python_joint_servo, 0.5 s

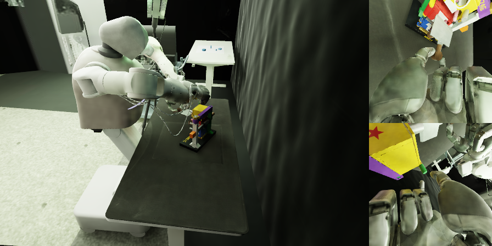R joints 114 -26 -34 97 -53 -20 -16, 476 83 249, -2 62 -78, -99 -10 -5, 29, tips -52 -76 196, -49 -112 195, -28 -79 96, -7 -84 89, 10 -90 78. L joints 81 -68 -15 110 128 -49 -16, 345 120 147, 62 -63 -47, -71 -70 1, 23, tips -42 78 193, -41 109 193, -25 77 97, -6 79 93, 13 85 83. Camera 473 -1095 816, -6 84 -53, 100 7 0
right.servo_j([1.995, -0.460, -0.598, 1.698, -0.929, -0.341, -0.286])
right.gripper.move(0.029)
right.move_thumb(-0.052, -0.076, 0.196)
right.move_index(-0.049, -0.112, 0.195)
right.move_middle(-0.028, -0.079, 0.096)
right.move_ring(-0.007, -0.084, 0.089)
right.move_little(0.010, -0.090, 0.078)
left.servo_j([1.409, -1.189, -0.256, 1.918, 2.230, -0.858, -0.280])
left.gripper.move(0.023)
left.move_thumb(-0.042, 0.078, 0.193)
left.move_index(-0.041, 0.109, 0.193)
left.move_middle(-0.025, 0.077, 0.097)
left.move_ring(-0.006, 0.079, 0.093)
left.move_little(0.013, 0.085, 0.083)

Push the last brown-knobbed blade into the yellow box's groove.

right.gripper.move(0.031)
left.servo_j([1.412, -1.169, -0.254, 1.905, 2.254, -0.849, -0.263])
left.gripper.move(0.000)
left.move_middle(-0.026, 0.077, 0.097)
